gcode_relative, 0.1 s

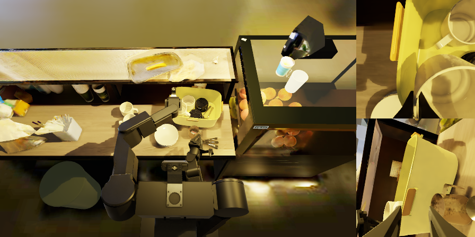R 395 -126 151, 94 -30 -17, -24 -20 -95, 32. L 593 32 169, 37 6 -93, 1 -100 -6, 6. Camera -122 -27 1280, 50 2 -87, 1 -100 -2

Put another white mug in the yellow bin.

T1 G91 G1 X-7.8 Y1.9 Z-23.9 A4.0 B6.0 C1.6 S32.1
T2 G91 G1 X3.1 Y-4.2 Z-11.6 A1.4 B2.8 C-0.2 S0.0
